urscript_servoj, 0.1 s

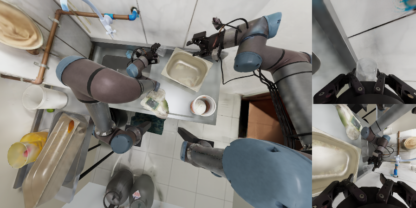R joints 83 -72 94 -115 -40 2, 641 -29 267, 13 76 -64, 7 64 77, 88. L joints 75 -48 115 -227 -99 106, 720 190 142, 85 -40 -34, 21 -33 92, 68. Camera 229 70 773, 9 9 -99, 17 -98 -7
servoj([1.4477, -1.2547, 1.6444, -2.0096, -0.6928, 0.0389]) # right
rq_move(0) # right
servoj([1.3085, -0.8408, 2.0005, -3.9588, -1.7351, 1.8504]) # left
rq_move(57) # left

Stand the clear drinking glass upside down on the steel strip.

servoj([1.3363, -0.8489, 2.0301, -3.9247, -1.5782, 2.2537]) # left
rq_move(175) # left
